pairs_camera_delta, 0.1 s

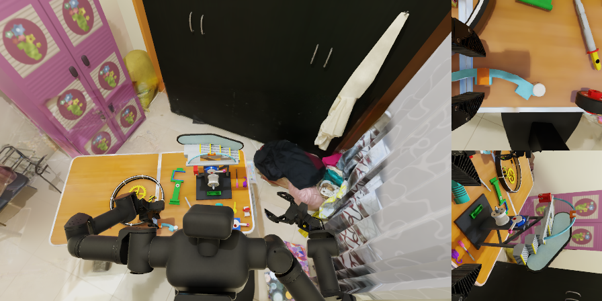R 219 251 1250, -74 -40 54, 64 -65 41, 105. L -403 424 1456, 25 61 75, 9 75 -65, 52. Camera 1521, 2 -52 -85

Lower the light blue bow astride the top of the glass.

R: rotation rx=+0.0 ry=+0.0 rz=-0.1 grip=-1 | L: position x=+3 y=+11 z=+10 rotation rx=-0.3 ry=-0.1 rz=-0.1 grip=-1
